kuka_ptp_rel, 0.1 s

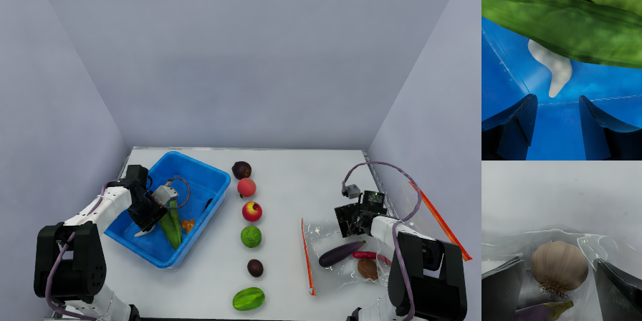R joints -14 93 46 -7 -4 -29, 346 -398 29, 57 -8 -82, 20 -95 23, 70. L joints 3 97 66 -45 2 49, 330 345 69, 24 -2 -97, -70 -70 -16, 47. Camera -81 -7 864, 66 2 -75, 2 -100 -1

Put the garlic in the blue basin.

R: PTP_REL {A1 -0.01, A2 0.09, A3 0.04, A4 -0.01, A5 0.04, A6 0.01}
R: GRIP(65.7)
L: GRIP(48.4)
